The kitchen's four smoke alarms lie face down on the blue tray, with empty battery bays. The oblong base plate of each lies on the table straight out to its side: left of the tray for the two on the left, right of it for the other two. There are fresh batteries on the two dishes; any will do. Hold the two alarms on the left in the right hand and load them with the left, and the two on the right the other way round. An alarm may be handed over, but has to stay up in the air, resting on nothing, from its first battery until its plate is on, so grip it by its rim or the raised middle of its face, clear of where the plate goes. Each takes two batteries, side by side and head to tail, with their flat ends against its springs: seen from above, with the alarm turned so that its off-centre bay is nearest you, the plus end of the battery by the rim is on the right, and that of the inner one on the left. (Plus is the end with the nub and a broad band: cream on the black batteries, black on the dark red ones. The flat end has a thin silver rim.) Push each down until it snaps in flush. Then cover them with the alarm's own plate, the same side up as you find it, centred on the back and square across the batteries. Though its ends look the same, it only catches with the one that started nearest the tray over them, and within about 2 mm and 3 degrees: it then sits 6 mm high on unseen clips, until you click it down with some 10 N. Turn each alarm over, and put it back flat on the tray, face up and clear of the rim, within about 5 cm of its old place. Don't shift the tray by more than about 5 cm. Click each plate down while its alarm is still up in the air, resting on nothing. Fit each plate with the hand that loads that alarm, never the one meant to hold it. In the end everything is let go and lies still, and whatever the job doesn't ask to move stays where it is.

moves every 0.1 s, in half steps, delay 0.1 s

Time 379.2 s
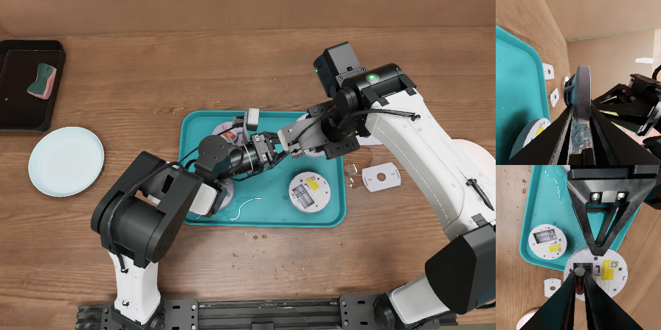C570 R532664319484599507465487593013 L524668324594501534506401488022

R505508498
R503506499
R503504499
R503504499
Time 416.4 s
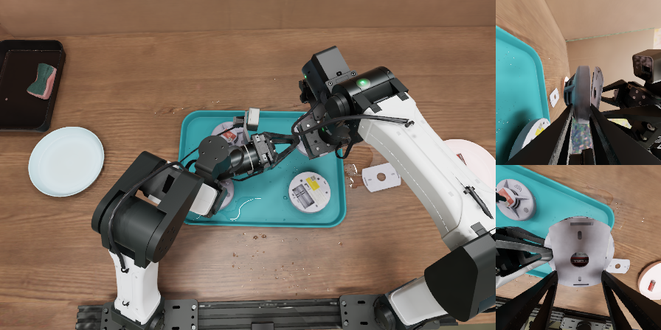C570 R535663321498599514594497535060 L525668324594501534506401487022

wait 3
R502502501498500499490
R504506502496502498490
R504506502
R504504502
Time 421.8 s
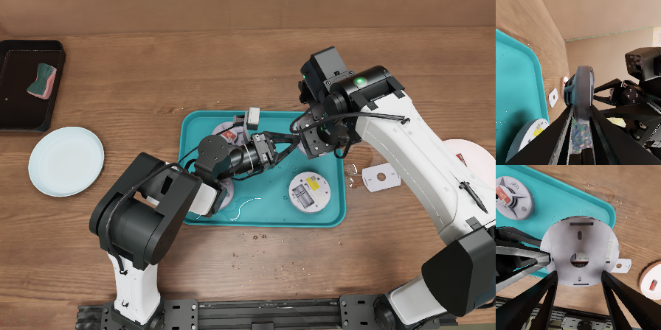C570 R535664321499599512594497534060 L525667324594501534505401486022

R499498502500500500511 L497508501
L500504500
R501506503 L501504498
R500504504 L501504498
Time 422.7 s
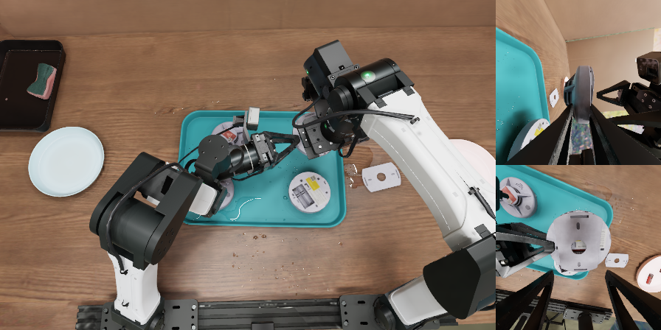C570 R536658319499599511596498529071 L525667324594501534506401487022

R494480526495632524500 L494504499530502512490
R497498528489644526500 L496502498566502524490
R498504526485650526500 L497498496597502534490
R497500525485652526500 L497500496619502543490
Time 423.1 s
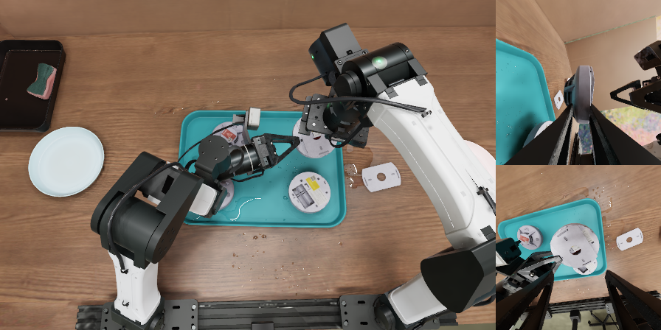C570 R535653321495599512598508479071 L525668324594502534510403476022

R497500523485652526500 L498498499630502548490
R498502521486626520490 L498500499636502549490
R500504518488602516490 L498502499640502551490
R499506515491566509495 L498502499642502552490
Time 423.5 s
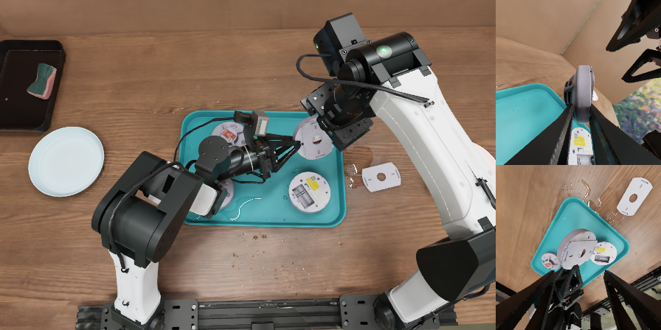C570 R535651324490599511556515418065 L525669323594502534529443423022

R501508512494540504500 L498500499643502553490
R501508512495522502500 L498498499643502553490
R501510512496514500500 L498498499643502553490
R501510512498510499500 L498500499642502552490
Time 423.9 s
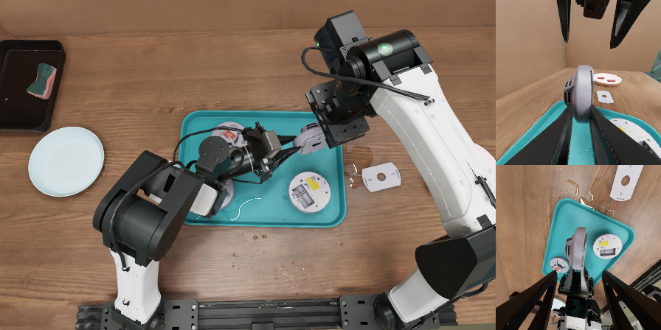C570 R535651324489599511538514409062 L525670322594503535534512407022

R503510513498508499500 L496500498642502552490
R504508511 L497502501642502552490
R503504508 L497502501642502552490
R500500504 L497500501640502551490
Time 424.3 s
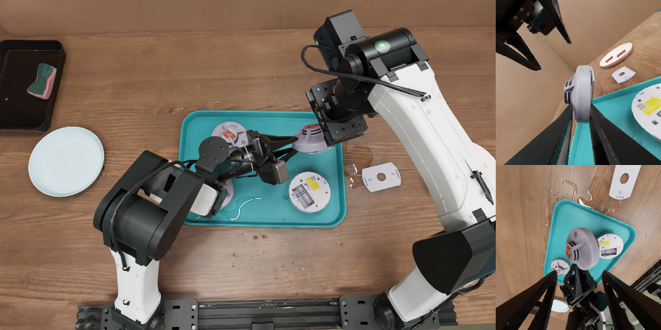C570 R535652324489599510535513407062 L525671322594502535524569431022

L496496503640502551490
L496496503616502541490
L497496501593502533490
L497496501559502520490
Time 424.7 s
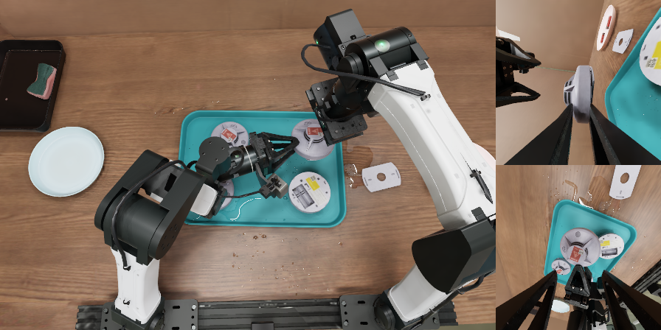C570 R535652325489599510534513407062 L525672323593502536502599488022

L497496501535502511490
L497496501518502504490
L497496501508502502490
L497496501
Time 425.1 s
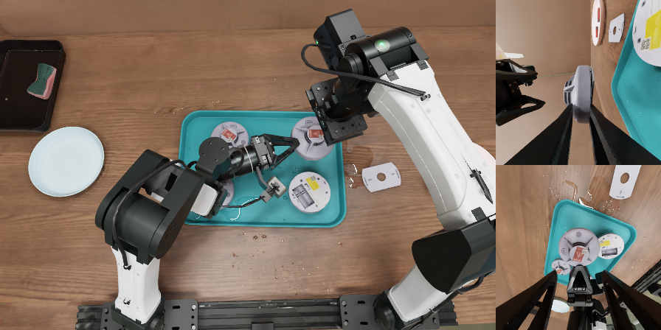C570 R535652325489599510534513407062 L525672323593502536494599512022

L497496501
L499496502
L499496502
L499496502
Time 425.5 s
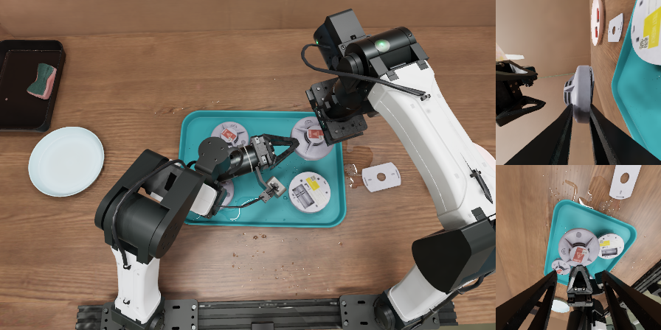C570 R535652325489599510534513407062 L525672323594502535493599513022

L501496503
L501496503
L501496503
L501496503
L501496503
L501496503
L501496503
L501496503
L501496503
hold
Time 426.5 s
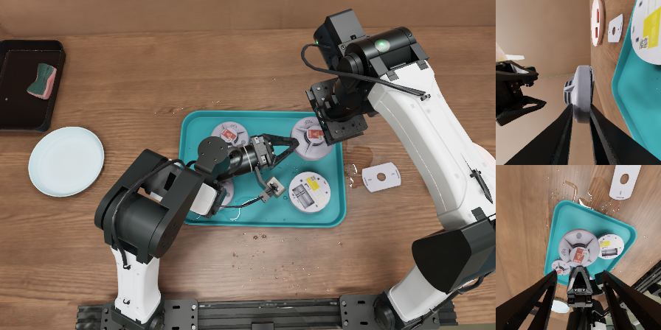C570 R536652325490599510534513407062 L524672323594501535493599514022

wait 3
R501518498499500497500
R500538496
R498560495498502495500
R502566487496504496500
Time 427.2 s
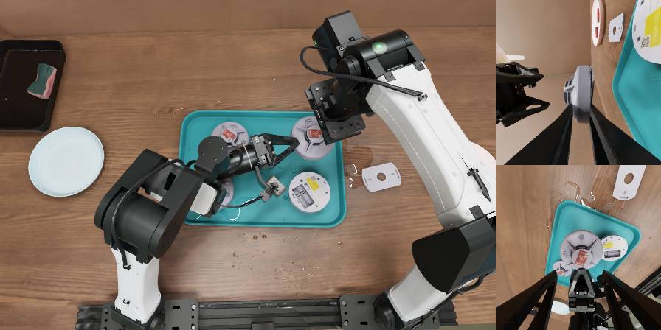C570 R535654326490599512534515407062 L524672323594501535494599514022

R499550488497504496500
R500540487
R499534488
R500532487
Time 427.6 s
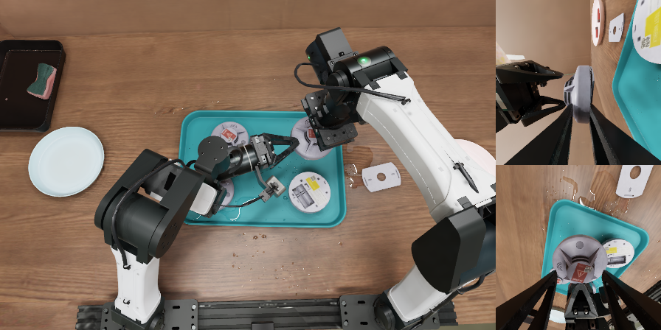C570 R535663327492599511533513407062 L524672323594501535494599514022

R500522487
R500518487
R499518488
R500516487
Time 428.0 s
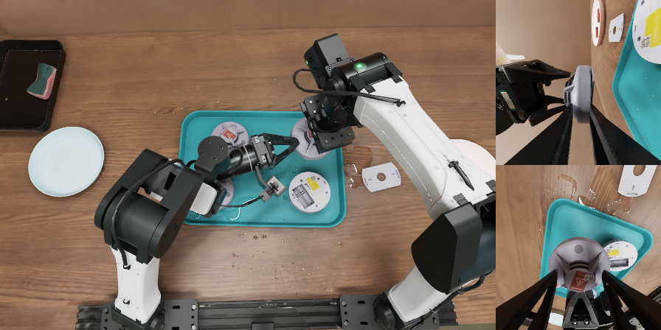C570 R535666327492599511533513406062 L524672323594501535494599514022

R500512487
R497500492500502500500
R496492500504502502500
R496492500
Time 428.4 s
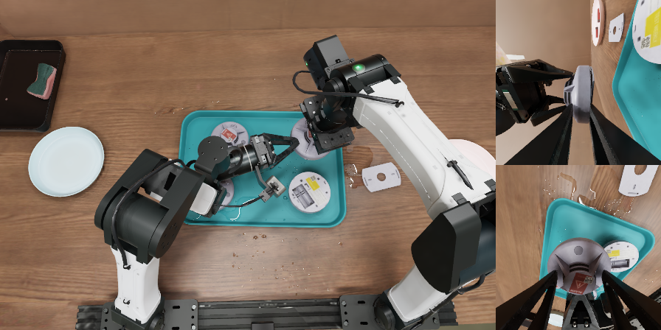C570 R535667327492599511533513406062 L524672323594501535494599514022

R496492498
R496492498504500502460
R496492498504500502460
R495494497502500501460
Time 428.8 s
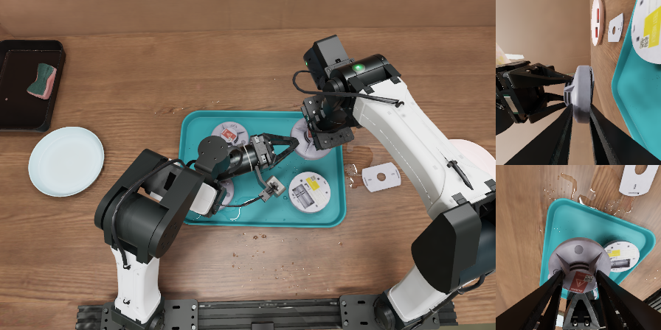C570 R535667327492599512532514406046 L524672323594502535493599513022

R496494496502500501460
R496494498502500501460
R497494496
R497494496
R497494496
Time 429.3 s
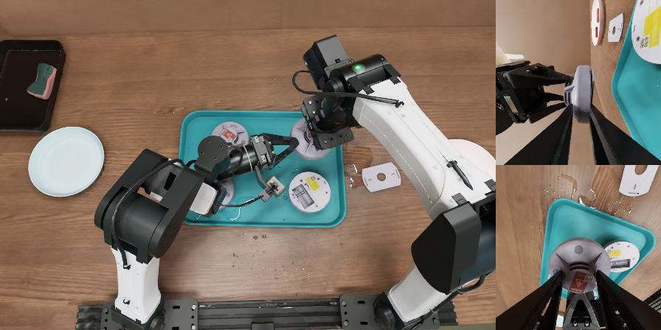C570 R535667327492599512532514406046 L524672323594501535494599513022

R497496496
R497498496
R496498498
R497498496
R496498498
R497498496
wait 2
L501502498500500500529
L501502498500500500528
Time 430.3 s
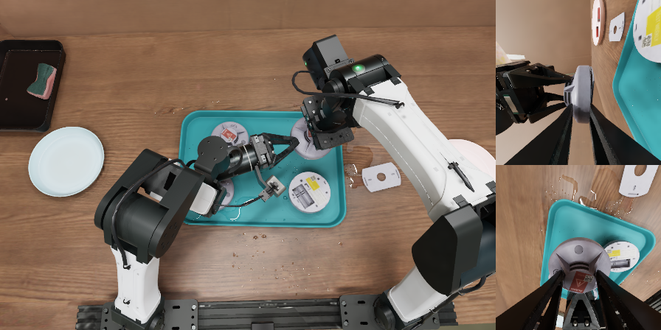C570 R535666327492599513532515406046 L524672323594501535494599514024

L501502498500500500522
R504500500 L501506498
R507500504 L501506498
R505502503 L501506498
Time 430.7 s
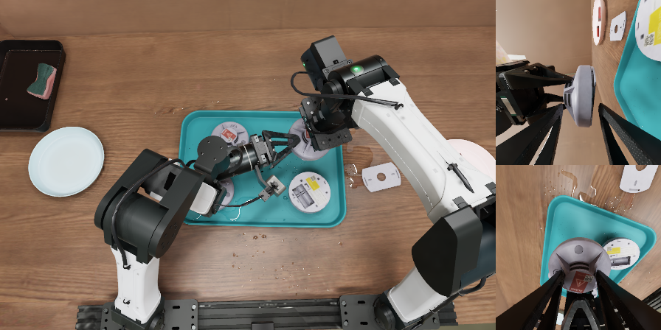C570 R534666326491599512532514406046 L524671323594500535494599515049

R505502503 L485504495
R505500503 L470502489
L434496476497500501505
L400488462496500503505
R492502512497498496490 L378460453
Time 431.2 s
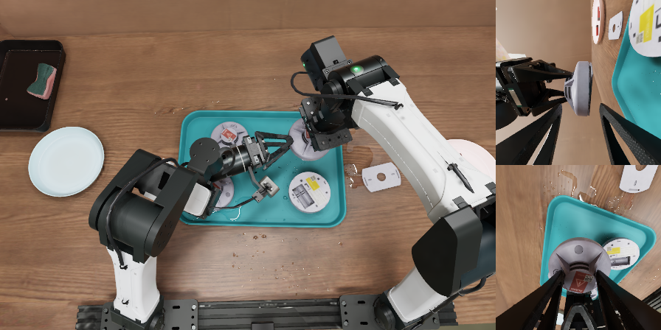C570 R534666326491599512532514406046 L518671322593501537494599514053

R484502523494498495490 L374442449499504502500
R458522553486494488490 L377442437497508501500
R438554576478492482490 L384444423498510499500
R441602565480492481490 L417464424498512499500
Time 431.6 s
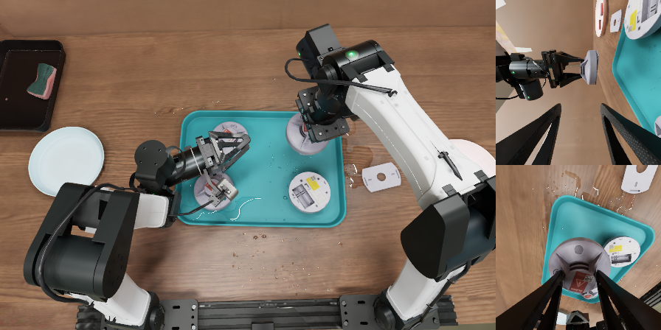C570 R531665331493600507533509406046 L496660318591500541493599515054

R458632544487496485490 L445480431496514500500
R486624520494498490490 L476502450491514500500
R502614505497500492490 L491508464494510499500
R510594489494502490490 L499514475494506499500
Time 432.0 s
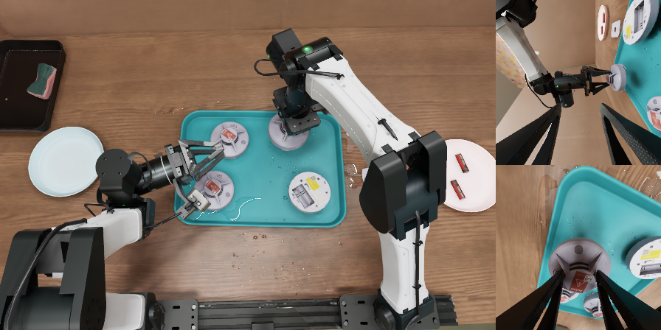C570 R523682338496600502537504407046 L486655311593500537494598516054

R511574487492502489490 L498514481494504499500
R508552493494502490490 L498514486491502500500
R507544495495500491490 L498514486491502500500
R507542495493500492490 L496510489
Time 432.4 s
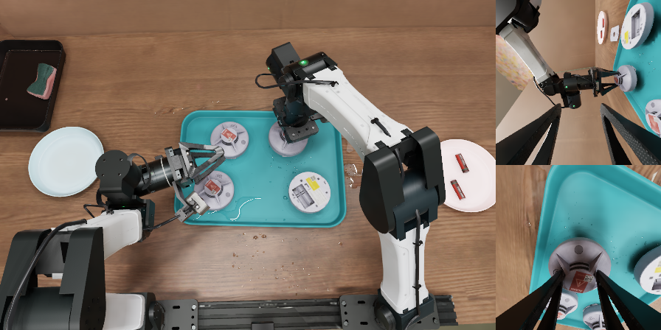C570 R524688337497600502537503407046 L486655310594500535494599516054

R505538494493502492490 L499504493
R504534496493500492490 L499502497
R504534496493500492490
R504520496495500493524
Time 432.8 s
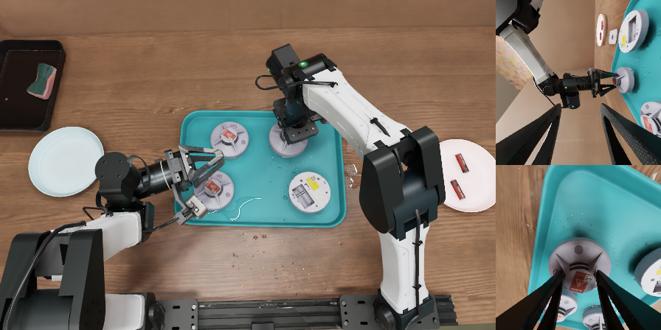C570 R524690337498600501537502407046 L486656309594501535494599513054

R504496497496500494524
R500484500500500496520
R496486507
R496492507
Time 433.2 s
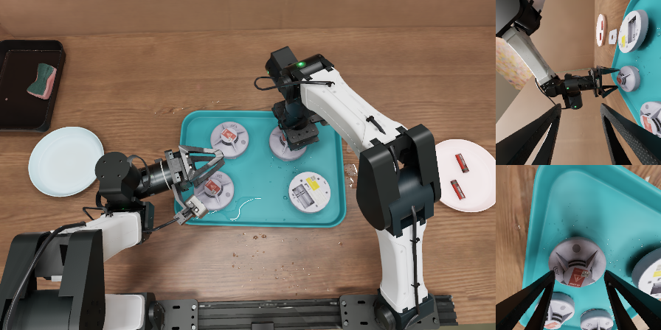C570 R525691336500600499537499407068 L486657309594501535494599513054

R497494505
R497494505
R498496504
hold
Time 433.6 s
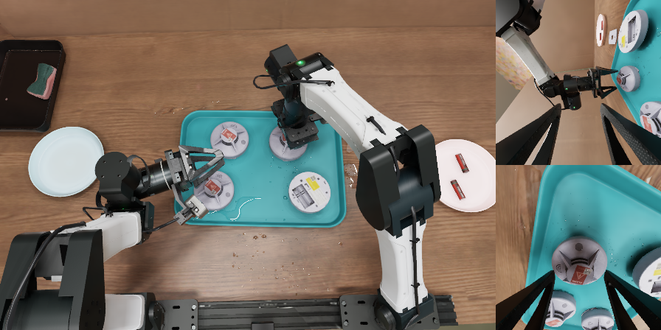C570 R525690337500600500537500407068 L486657309594501535494599513054

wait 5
R501504498
hold
hold
hold
R498490499
R496478498499500502500
R499446493501486503500
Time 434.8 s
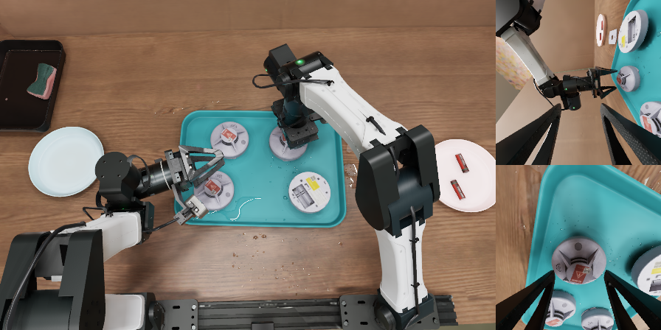C570 R525689336501600499537499407068 L486657309594501535494599513054

R502422487501470503500
R513418473504434506500
R519420467508404511500
R528428447508380511500
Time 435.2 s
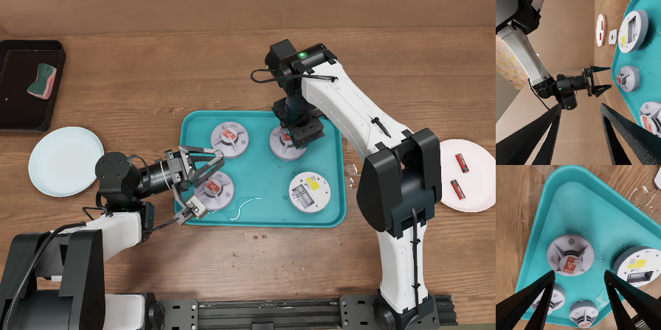C570 R526683333503600495552495415068 L486657309594501535494599513054

R533440438506370510500
R534456432504364506500
R533464429504360506500
R534470426504360506500
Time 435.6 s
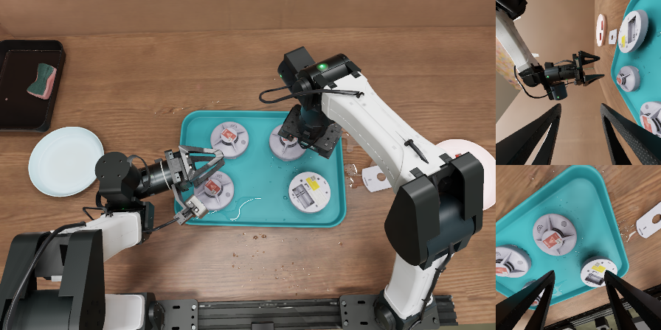C570 R531676323502600496591497459068 L486657309594501535494599513054

R537474425504358506500
R536496426504364506500
R535516428504368506500
R525536450502406505500
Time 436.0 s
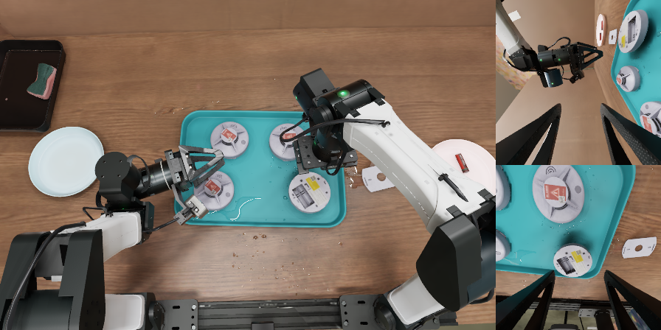C570 R536675310501600497597499524068 L486657309594501535494599513054

R514542471502440505500
R506526487502468505500
R504508487501482503500
R504496493503490504500
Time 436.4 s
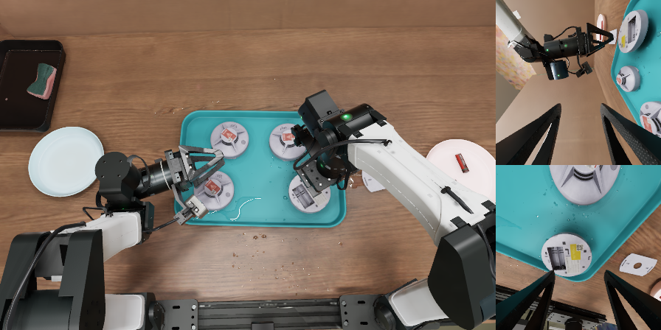C570 R538681306501600497586501552068 L486657309594501535494599513054

R503496495503494504500
R503496495502496505500
R503496495502498505500
R502492496
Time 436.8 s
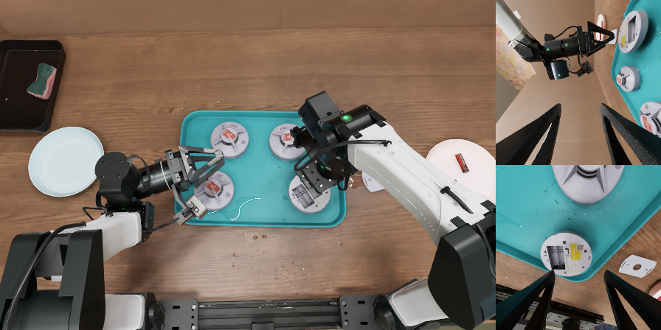C570 R538682305502600496584501554068 L486657309594501535494599513054

R501492498
R500494500
hold
hold
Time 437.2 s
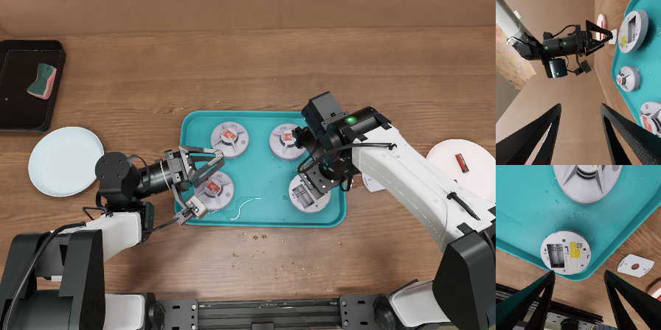C570 R539681305501600498583500555068 L486657309594501535494599513054

hold
R495510497
R491520496
R492534494
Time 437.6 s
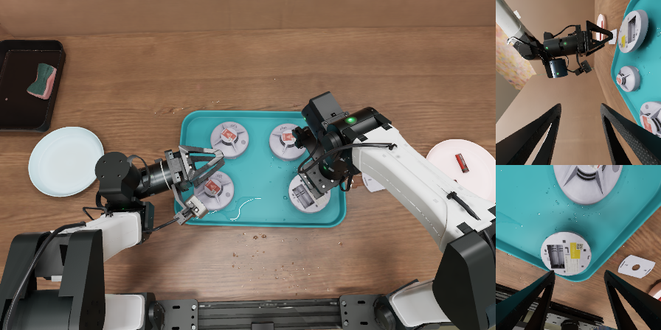C570 R538681305500600498584501555068 L486657309594501535494599513054

R492542494
R495544493496504498500
R495538491495504497500
R496538489493504496500
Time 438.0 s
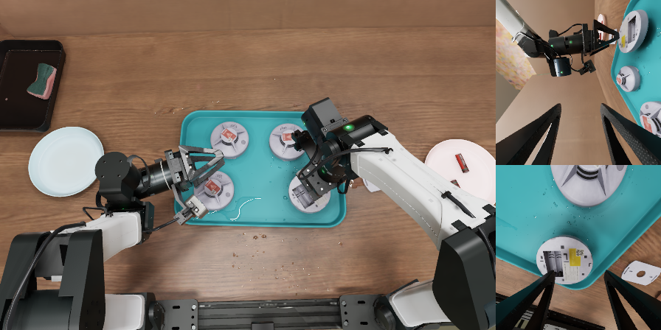C570 R538686306498600501584501555068 L486657309594501535494599513054

R496536489493502496500
R496536489493502496500
R496536489493502496500
R495532491493502496500
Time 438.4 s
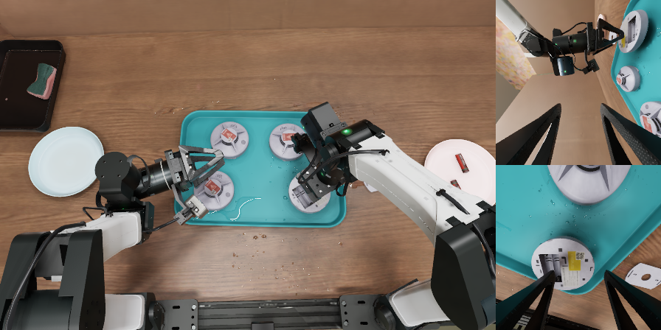C570 R538689306498600501584501554068 L486657309594501535494599513054

R496532489493502496500
R495532491493502496500
R496528489493502496500
R496524489493502496500
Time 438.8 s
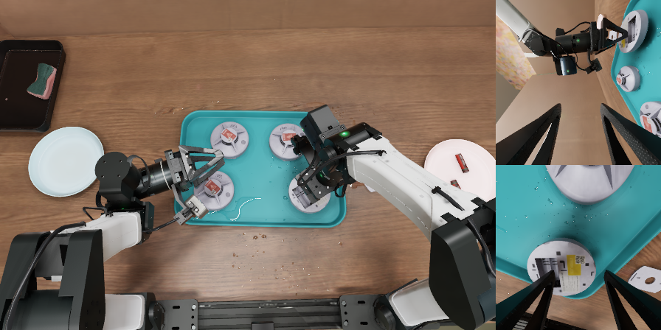C570 R538691306498600501584501554068 L486657309594501535494599513054

R495518491493502496500
R495518491493502496500
R495518491493500496500
R495516493493500496500
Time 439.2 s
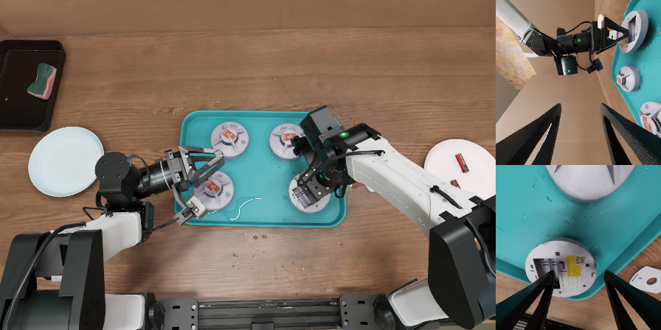C570 R538692305499600500584501554068 L486657309594501535494599513054

R496512494495500497460
R496506498498502499460
R497500501500502500460
R500500500500500500460
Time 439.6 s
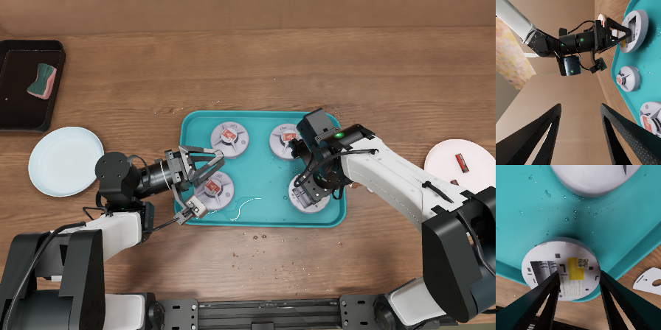C570 R538694304500600498584501554053 L486657309594501535494599513054

R499500502500500500460
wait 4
R501478503
R504454506501500498490
R495412529506474501490
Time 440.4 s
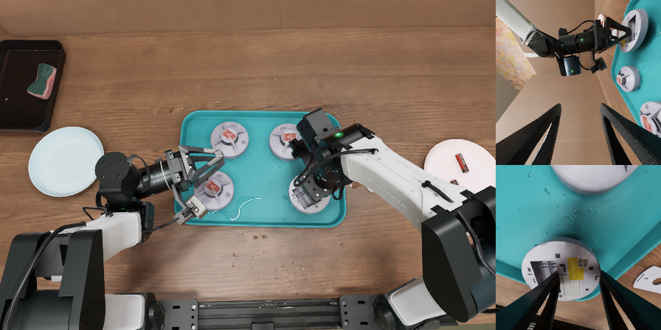C570 R538694304500600497585501553053 L486657309594501535494599513054

R484380555513450504490
R476388580521412508490 L512502508
R477414591522386506490 L523502516503498499500
R483444590518368500490 L549512531
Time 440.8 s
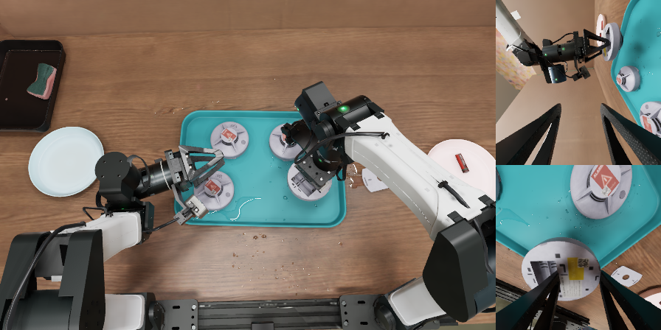C570 R534677311499600500569501573053 L486656309594501535494599514054

R491458587516360495490 L571522546
R493458586520356492490 L586530551
R496456585522356491490 L592532554
R502452563518386491490 L593534546498494499500
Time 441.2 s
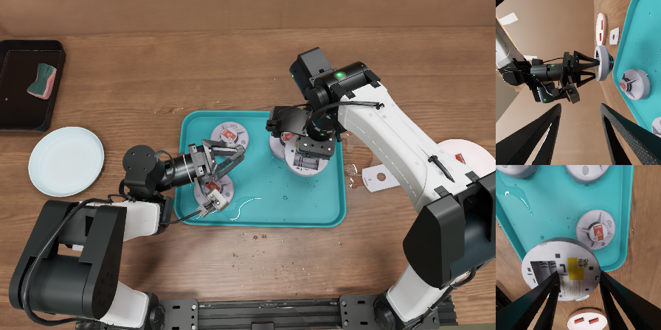C570 R530673322497600504518496598053 L496659312594500533495599515054

R507450544513416491490 L591536541498492499500
R512460526510450494490 L572528531498492499500
R513472520511472496490 L552522526498492499500
R514484512506486496490 L528512520498492499500
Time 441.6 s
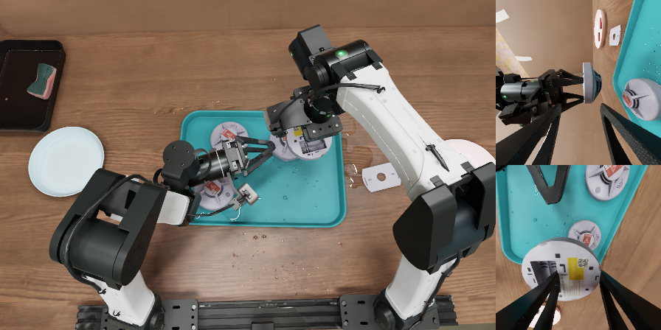C570 R529667330496600509469491595053 L512665317594501533494599514054

R515486510506494496490 L515506514
R515486510505496498490 L511504510
R515486510 L511504505
R512486508 L512504504
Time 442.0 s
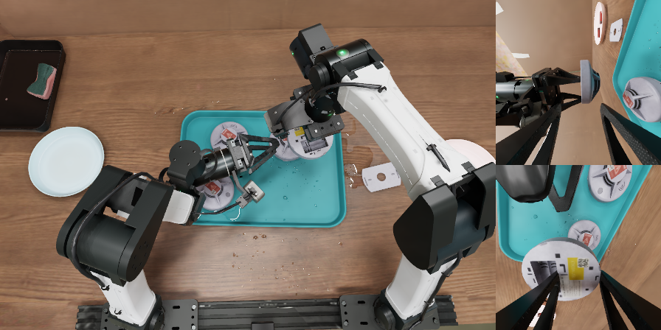C570 R529667330496600509465490593053 L513666319593501536494599513054

R507488504 L512504504
R504490502 L508504502
R502492501 L506502501
R502492501
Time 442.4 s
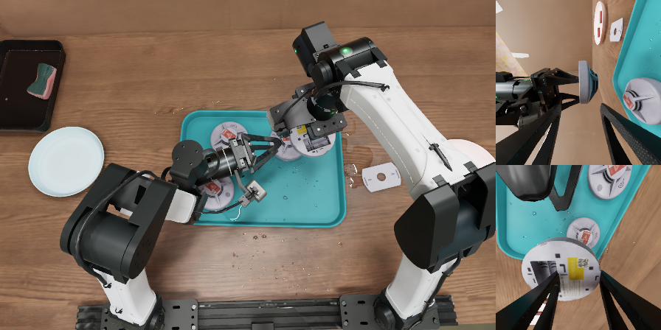C570 R530666331496599510464490593053 L514667319593501536494599513054

R502492501
R500492500
R500492500
R500492500
R500492500
R500492500
R500494500
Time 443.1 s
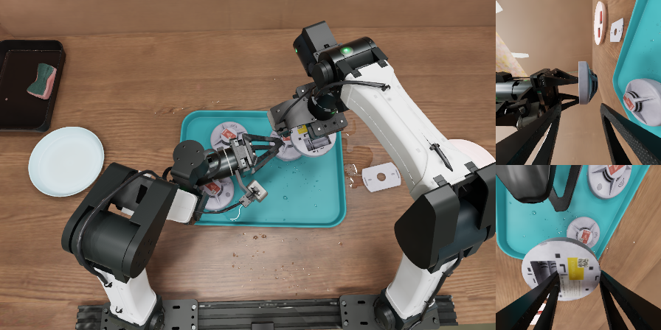C570 R530666331496599510465489593053 L514667319593501536494599513054

R500496500
hold
hold
hold
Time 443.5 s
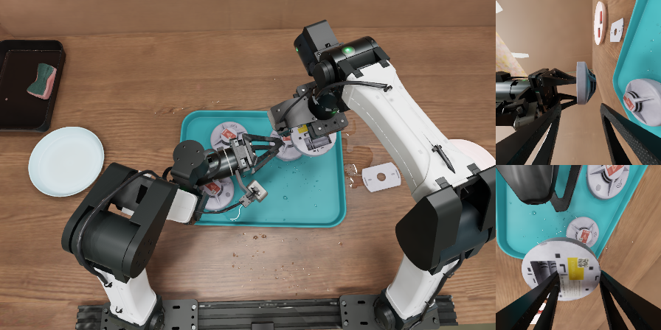C570 R530665331496599511465489593053 L514667319593501536494599513054

L507502504502500501495
L514504507502502501495
L524508510
L528510511
L526510511
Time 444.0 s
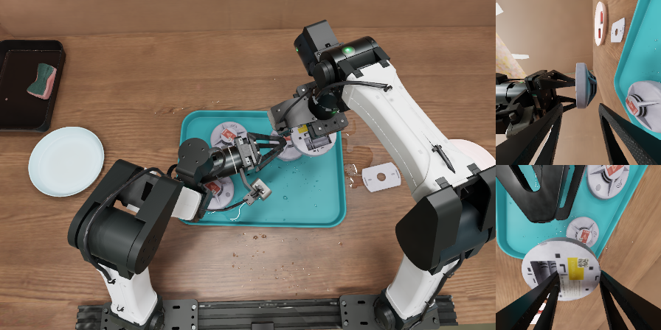C570 R530665331496599511465489593053 L518667320594501534494599514049

L517508511499498502500
L513504511
L511504510
L513506509
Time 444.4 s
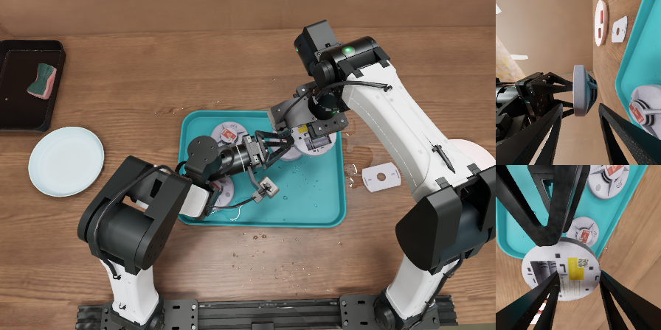C570 R530665331496599511465489593053 L521668321594500534494599514049

L514506507
L513508506
L511506505
L506506505
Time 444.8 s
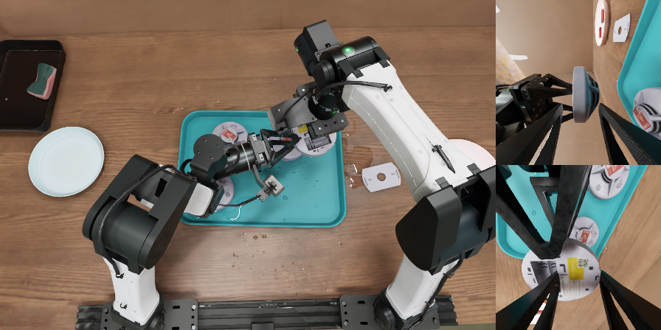C570 R530665331496599511465489593053 L524668322594500534494599514049

L503506504
L500506504
L499506502
L499506502
